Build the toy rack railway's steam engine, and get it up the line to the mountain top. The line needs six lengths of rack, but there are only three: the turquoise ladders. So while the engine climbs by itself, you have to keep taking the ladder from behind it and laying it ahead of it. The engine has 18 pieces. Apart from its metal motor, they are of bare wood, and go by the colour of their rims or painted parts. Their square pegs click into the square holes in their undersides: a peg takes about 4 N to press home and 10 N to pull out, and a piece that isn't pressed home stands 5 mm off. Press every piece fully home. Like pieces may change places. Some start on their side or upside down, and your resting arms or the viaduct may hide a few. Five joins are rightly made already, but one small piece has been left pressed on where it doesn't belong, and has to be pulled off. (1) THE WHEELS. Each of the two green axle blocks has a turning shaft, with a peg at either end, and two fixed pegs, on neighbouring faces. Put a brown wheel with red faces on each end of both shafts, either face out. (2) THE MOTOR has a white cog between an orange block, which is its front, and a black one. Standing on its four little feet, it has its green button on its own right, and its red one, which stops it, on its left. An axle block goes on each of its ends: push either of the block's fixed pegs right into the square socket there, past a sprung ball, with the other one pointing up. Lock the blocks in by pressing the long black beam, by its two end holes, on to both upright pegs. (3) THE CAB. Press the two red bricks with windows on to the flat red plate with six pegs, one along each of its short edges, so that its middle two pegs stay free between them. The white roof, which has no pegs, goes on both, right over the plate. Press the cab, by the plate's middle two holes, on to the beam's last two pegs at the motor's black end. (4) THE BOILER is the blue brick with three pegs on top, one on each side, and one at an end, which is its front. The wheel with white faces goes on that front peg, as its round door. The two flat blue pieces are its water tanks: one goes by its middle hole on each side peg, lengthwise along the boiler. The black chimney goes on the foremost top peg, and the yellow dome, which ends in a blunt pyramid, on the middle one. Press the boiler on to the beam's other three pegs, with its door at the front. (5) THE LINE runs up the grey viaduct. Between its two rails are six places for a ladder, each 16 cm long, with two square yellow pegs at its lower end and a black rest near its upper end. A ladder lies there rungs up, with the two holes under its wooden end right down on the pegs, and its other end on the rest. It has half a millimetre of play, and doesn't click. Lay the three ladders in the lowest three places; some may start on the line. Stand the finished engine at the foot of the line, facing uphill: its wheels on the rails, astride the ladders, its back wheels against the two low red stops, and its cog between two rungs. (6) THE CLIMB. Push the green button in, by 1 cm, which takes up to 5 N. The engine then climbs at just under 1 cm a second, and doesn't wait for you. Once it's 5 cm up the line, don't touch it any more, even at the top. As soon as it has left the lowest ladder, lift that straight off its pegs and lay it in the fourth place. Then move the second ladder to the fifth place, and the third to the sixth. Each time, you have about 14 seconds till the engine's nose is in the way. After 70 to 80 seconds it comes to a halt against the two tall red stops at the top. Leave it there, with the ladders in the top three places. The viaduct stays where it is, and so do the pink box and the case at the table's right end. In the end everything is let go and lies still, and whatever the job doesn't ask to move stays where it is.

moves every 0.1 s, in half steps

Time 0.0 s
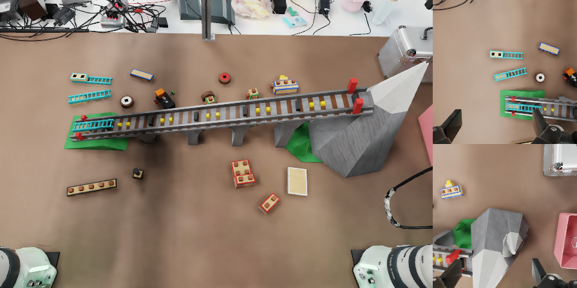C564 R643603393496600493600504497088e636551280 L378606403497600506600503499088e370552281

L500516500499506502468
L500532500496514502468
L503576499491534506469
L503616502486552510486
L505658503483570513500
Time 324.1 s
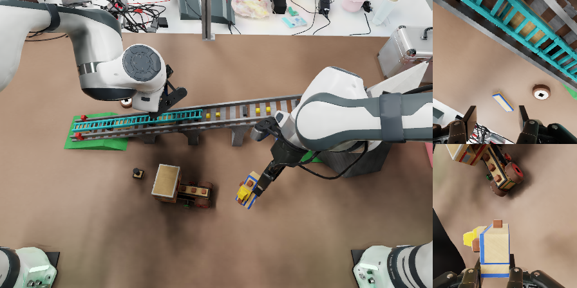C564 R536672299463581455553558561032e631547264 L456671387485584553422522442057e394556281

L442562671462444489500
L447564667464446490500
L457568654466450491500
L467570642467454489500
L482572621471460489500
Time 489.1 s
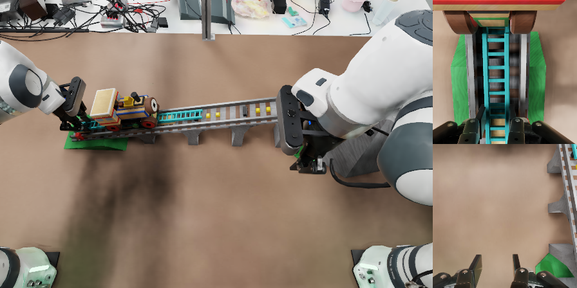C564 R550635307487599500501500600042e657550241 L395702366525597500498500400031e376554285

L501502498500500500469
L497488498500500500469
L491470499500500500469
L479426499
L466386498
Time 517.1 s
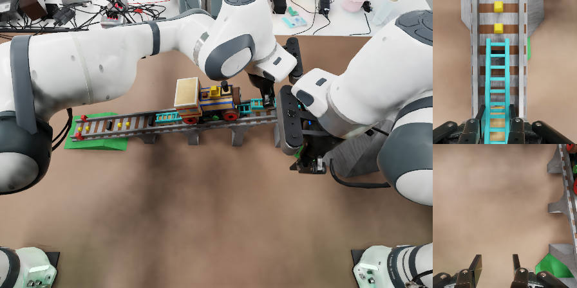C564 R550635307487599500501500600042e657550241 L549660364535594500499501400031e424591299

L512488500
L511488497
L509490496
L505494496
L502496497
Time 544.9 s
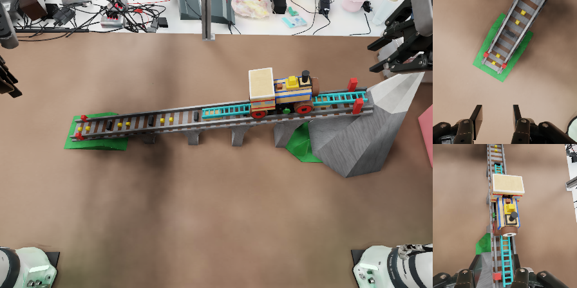C564 R583596345473593525503475597043e661554226 L379636354500600500551500414042e375547236

R513512494501502491500
R511510493500502493500
R510508495500502493500
R510508495500502493500
R509506496501502494500
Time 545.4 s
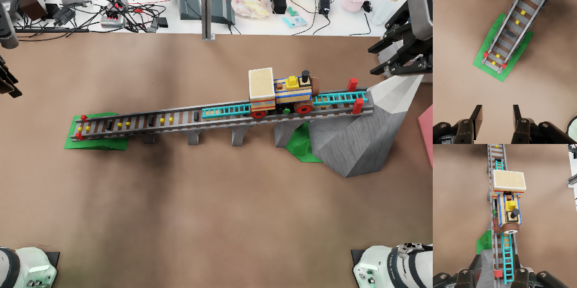C564 R584597345476594525503475597043e660554226 L379636354500600500551500414042e375547236

R506502499
hold
hold
hold
hold
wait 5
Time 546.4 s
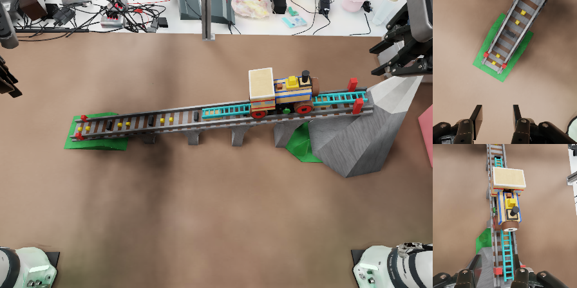C564 R584597344477594526503474597043e660555225 L379636354500600500551500414042e375547236

hold
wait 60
R500512504497500501474
R501526510494500501474
R501564524489500503476
R499596539483498504491
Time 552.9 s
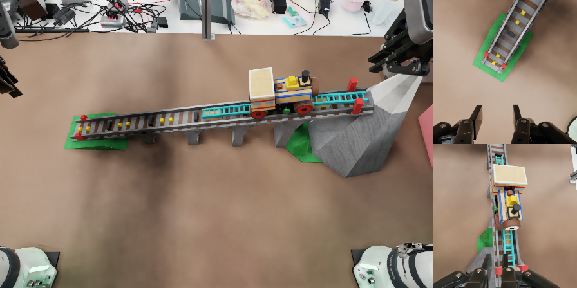C564 R586601345477595523504477597017e660554227 L379636354500600500551500414042e375547236

R496634556478496505500
R492656566475496506500
R489660568471496508500
R489656568471496508500
R488632561476496509500
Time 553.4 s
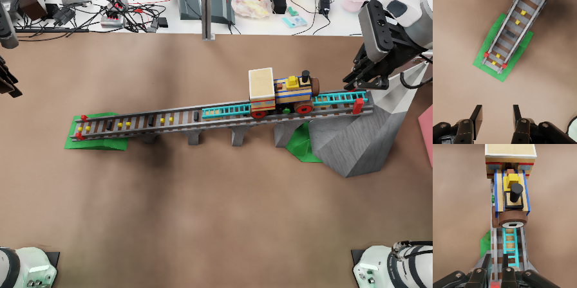C564 R587626354476596510503490599017e655549239 L379636354500600500551500414042e375547236

R489610556479496508500
R488572542486498508500
R486540534491498506500
R487514525496500507500
R487498518498500508500
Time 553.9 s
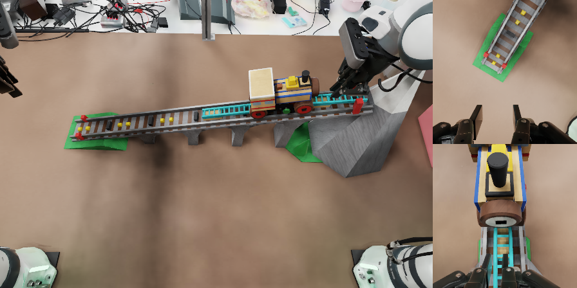C564 R587643361475597501502499600017e646547252 L379636354500600500551500414042e375547236

R488494512498500508500
R489494510499498506500
R489496510499498506500
R489496510499498506500
R492498509
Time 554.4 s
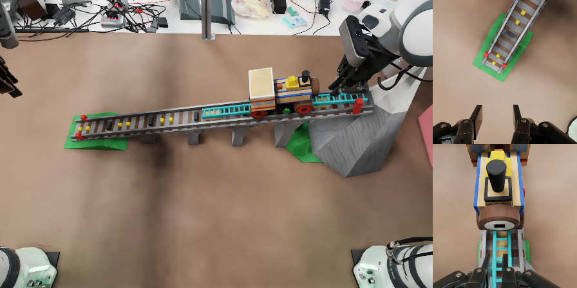C564 R586642361473596501502499600017e646547252 L379636354500600500551500414042e375547236

R498500508
R501502506
hold
hold
hold
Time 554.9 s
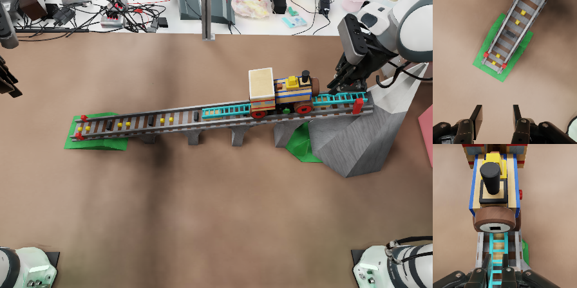C564 R585642362472596501501500600017e645547253 L379636354500600500551500414042e375547236

R502498497
R502498497
R502498497
R502498497
R502498497
R502498497
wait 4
R499506497
R499516497
R501526498
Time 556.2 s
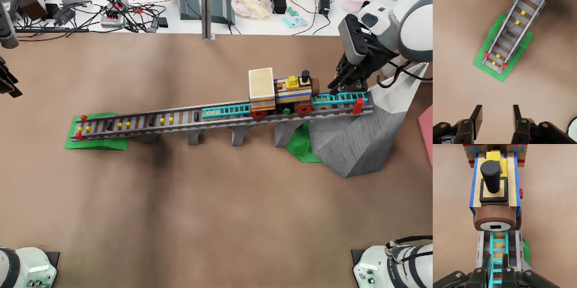C564 R586642362472596500501500600017e645547253 L379636354500600500551500414042e375547236

R501536498
R503540499
R504540505
R509548505501502498500
R514554504499502497500
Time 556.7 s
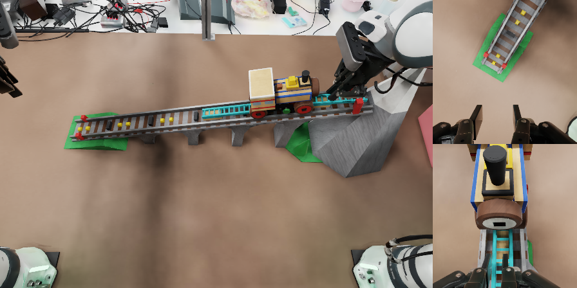C564 R586647361473596499501502600017e644547254 L379636354500600500551500414042e375547236

R518562502499502494500
R522566499497502493500
R521560501497502493500
R523560500497500493500
R523560500497500493500
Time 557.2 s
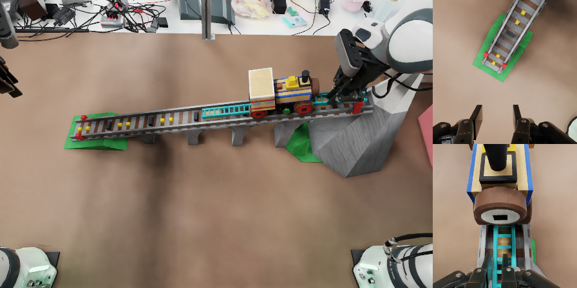C564 R588650360474596497501503600017e643546255 L379636354500600500551500414042e375547236

R523560500497502493500
R523560500498502492500
R523560500498502492500
R513536506500502496500
R501512510503502499500
R497500512504502500500
R492488516508502502500
R498464515506502501500
R504442512506502501500
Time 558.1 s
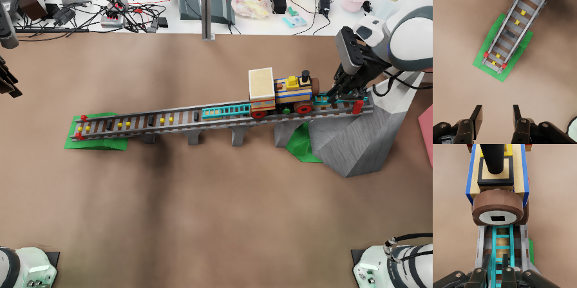C564 R587648361473596499501502600017e644547254 L379636354500600500551500414042e375547236

R504392500506502501500
R507352488507502500500
R506328468517504496500
R505320449523506493500
R501334430530508490500
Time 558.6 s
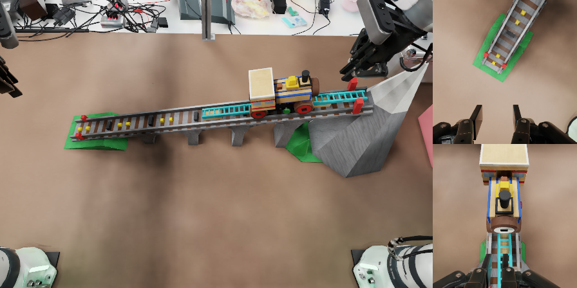C564 R585621358471596505500495600017e650548244 L379636354500600500551500414042e375547236

R501350418532508489500
R502380424532510489500
R507406436530510490500
R511444455522510490500
R514472473517508492500
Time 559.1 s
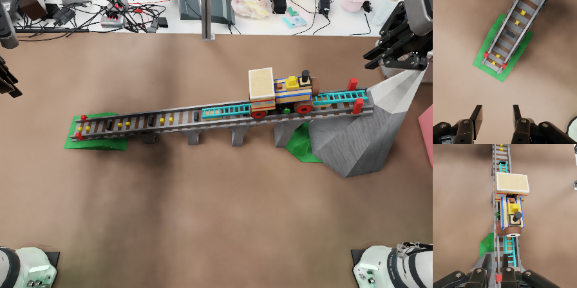C564 R582597345474594521500478598017e658553228 L379636354500600500551500414042e375547236

R517496492510508495500
R518508502506508494500
R517512506505508496500
R516512508505508496500
R516510508505508496500
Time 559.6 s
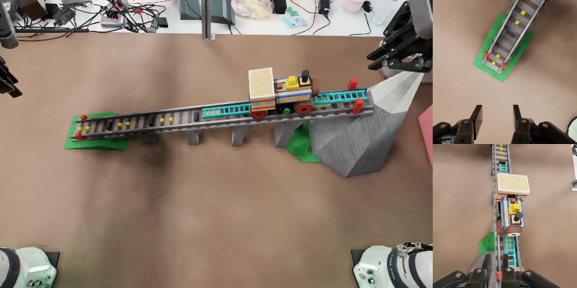C564 R583596343475594523501477597017e659554226 L379636354500600500551500414042e375547236

R516510508505508496500
R512508507505506496500
R507504504
hold
hold
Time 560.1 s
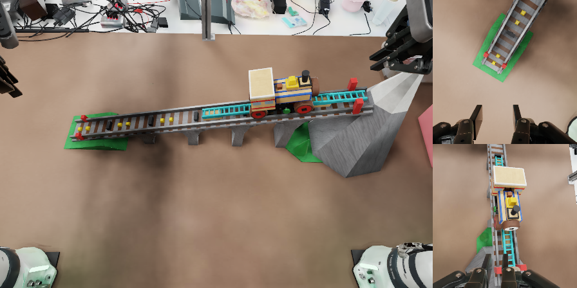C564 R585598344478594525503475597017e660554225 L379636354500600500551500414042e375547236

R496498500
R496498500
R496500500
R496500500
R496500500
R496500500
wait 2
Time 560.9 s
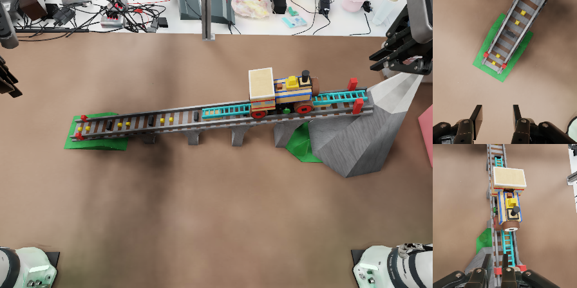C564 R585598344477594526503474597017e660555225 L379636354500600500551500414042e375547236

hold
hold
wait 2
R504488500497500501527
R510476499497500501527
R518504516488500500526
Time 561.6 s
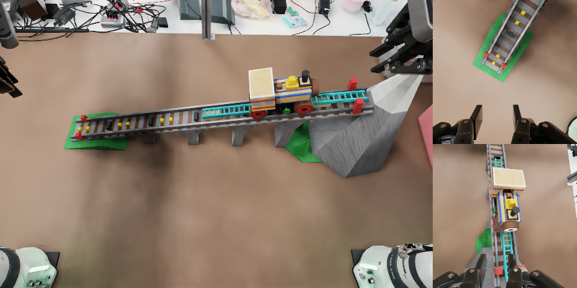C564 R585597344477594526503474597036e660554226 L379636354500600500551500414042e375547236

R527536533480500497513
R525588551473498495500
R516626566468494494500
R503650572468494494500
R492662575471494498500
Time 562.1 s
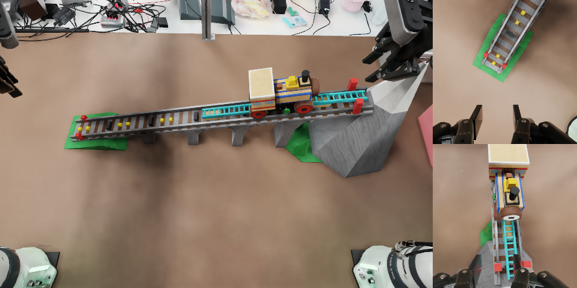C564 R591614353481597513504487599043e656551235 L379636354500600500551500414042e375547236

R483658565474494500500
R481652557477494502500
R481628542483496504500
R481606531488496504500
R482572517491496506500
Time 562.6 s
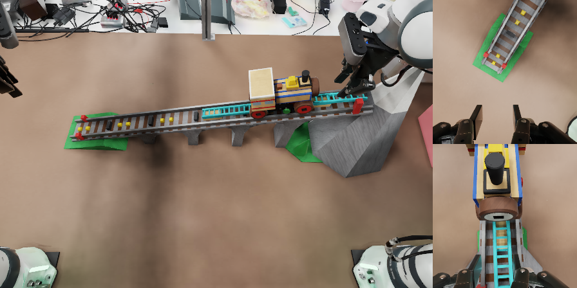C564 R589640361484599502503498600043e645547251 L379636354500600500551500414042e375547236

R485546509495496509500
R488522504496498510500
R491508504496498510500
R492502502496498510500
R492502502498498508500
R492502502498498508500
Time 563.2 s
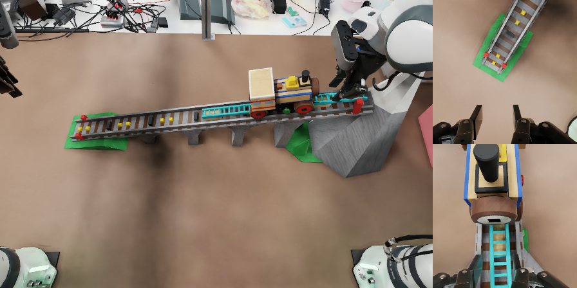C564 R588645362484599501503499600043e642546254 L379636354500600500551500414042e375547236

R492502502498498508500
R494502501498498508500
R498502503
R500504504
R501504503
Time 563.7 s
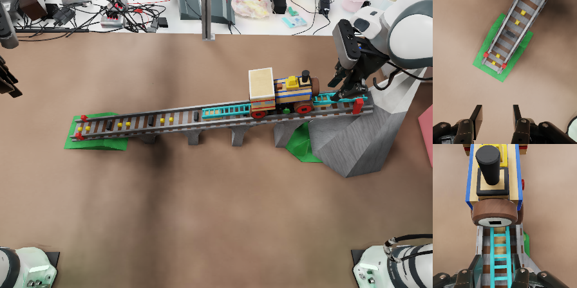C564 R587645362480598500502500600043e642546254 L379636354500600500551500414042e375547236

hold
hold
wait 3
R502510501
R503524502
R504534500
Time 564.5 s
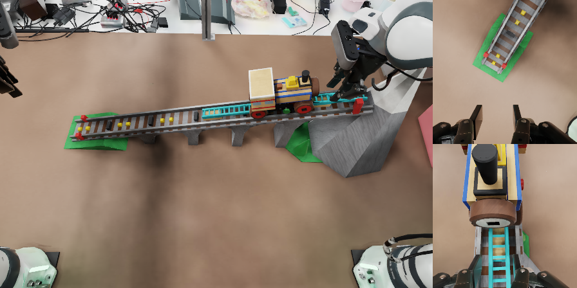C564 R587646363480598500502500600043e642546255 L379636354500600500551500414042e375547236

R507542500
R508538498
R508530498
R507520497
R507512497
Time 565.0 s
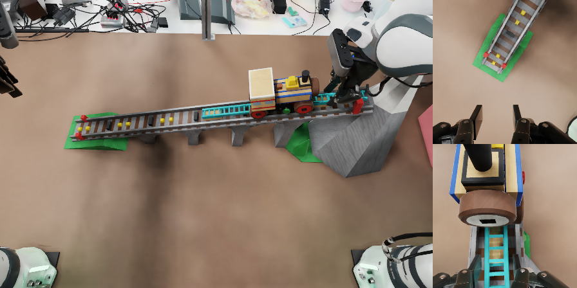C564 R587652363481598500502500600043e640546257 L379636354500600500551500414042e375547236

R505508496500500500460
R505504496500500500460
R505504496500500500460
R505504496500500500469
R505504496500500500469
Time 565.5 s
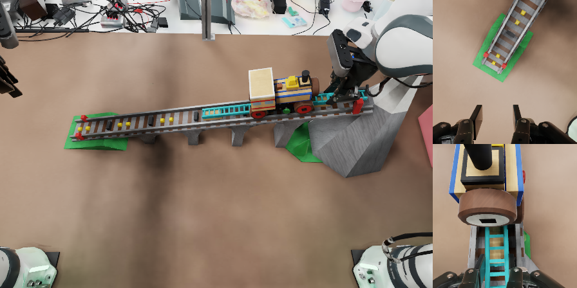C564 R588652363481598500502500600031e640546257 L379636354500600500551500414042e375547236

R505504496500500500469
R505504496
R505504496
R505504496
R505504496
R505522489498500496490
R505540484495500492490
R502558478493498489490
R501578472491498485490
R499590467487498483490
R497604463487498480490
R496612460485498479490
R496618457484498476490
R496616457483498478490
R496616457483500478490
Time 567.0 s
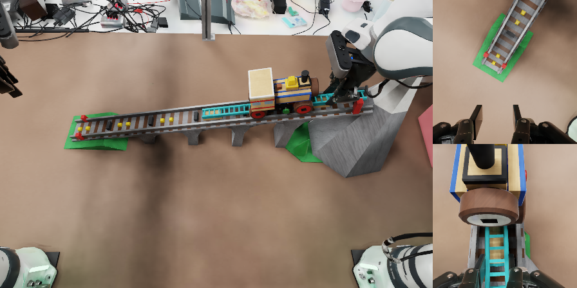C564 R587652363482598500501500600031e640546257 L379636354500600500551500414042e375547236

R506614459483500478490
R517614461484500476490
R529614464484500476490
R542614467484502473490
R535588474488502478490
R528564482491502480490
R522544488494502482490
R516522493497502486490
R515520495498502487490
R512516496498502487490
R512516496498502487514
R512516496498502487508
R512516496498502487508
R511514497498502487500
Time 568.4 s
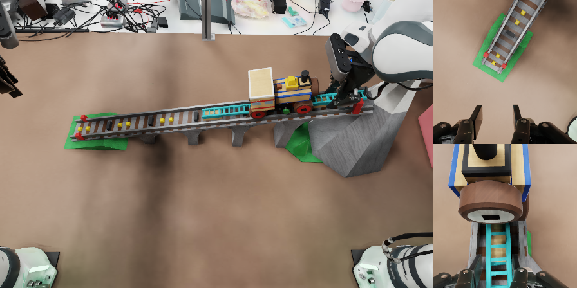C564 R588654362484599500501500600040e640546257 L379636354500600500551500414042e375547236

R504506500499502490500
R504504500499502494500
R504504500
R503504499
R503504499
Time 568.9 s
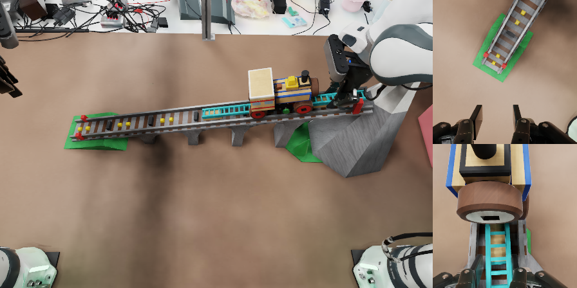C564 R589654362486599501501499600039e639546257 L379636354500600500551500414042e375547236

R503504499
R503504499
R503504499
R499482502499500506500
R496460502499500513500
R501424503499500513500
R503388502499500513500
R494348494502500523500
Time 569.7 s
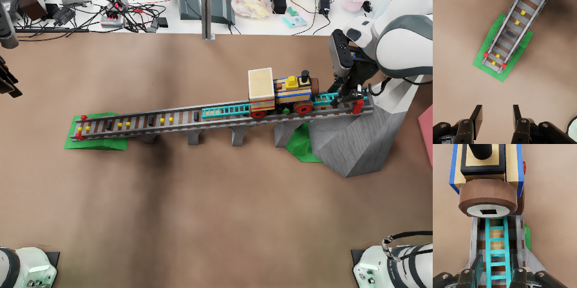C564 R590651363486599500502501600039e640546257 L379636354500600500551500414042e375547236

R483324482509498531500
R478306460515498528500
R475296438521498523500
R472302417527500514500
R473312406534500507500
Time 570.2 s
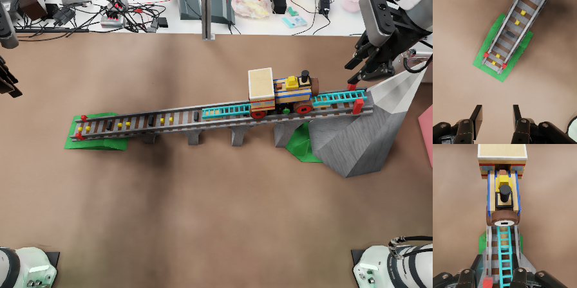C564 R587619357478597509502491600039e651548242 L379636354500600500551500414042e375547236

R481342413531500503500
R488370420529500502500
R497410440521500504500
R501438456515500502500
R505462473510500504500
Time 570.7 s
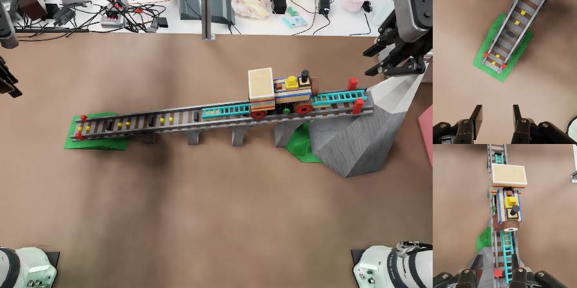C564 R584600346479595524503476597039e658553228 L379636354500600500551500414042e375547236

R506476483505500503500
R506480487504500505500
R505480489503498507500
R505478489503498507500
R503478488503498507500
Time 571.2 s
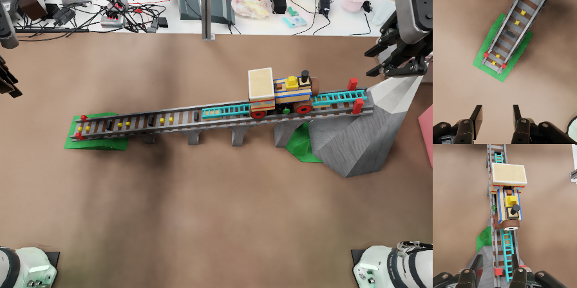C564 R584600346480595524503476597039e658553227 L379636354500600500551500414042e375547236

R502478489503498507500
R502484489
R501492491
R499500494
R498504496
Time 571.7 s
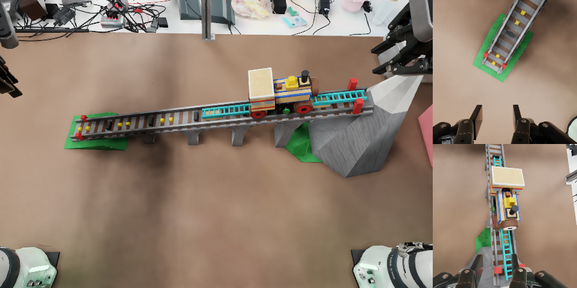C564 R585597344478594526504474596039e660555224 L379636354500600500551500414042e375547236

R496506500
R493504500
R493500500
R493498500
R493498500
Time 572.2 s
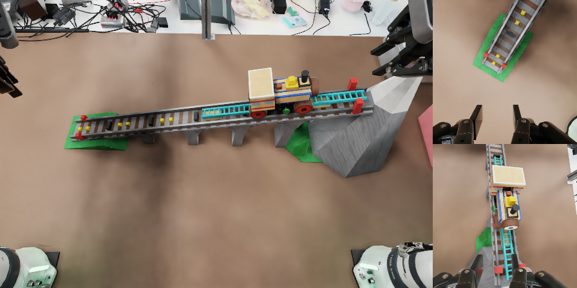C564 R585598344478594526504474597039e660555224 L379636354500600500551500414042e375547236

R493498500
R494498501
R496498502
R498498503
R498498503
R498498503
R499512509498500499500
R501524514497500498500
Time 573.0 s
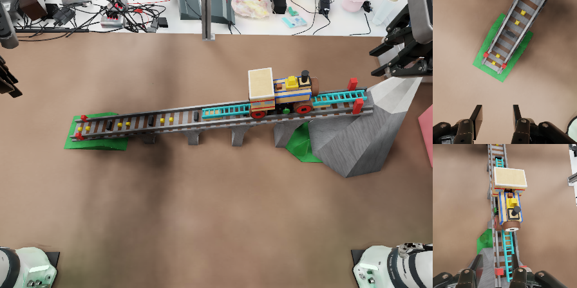C564 R585598344477594525503475597039e660554226 L379636354500600500551500414042e375547236

R503566530490500496500
R504604543485500498500
R504644559479500496500
R504670570476500497500
R503676572475500494500
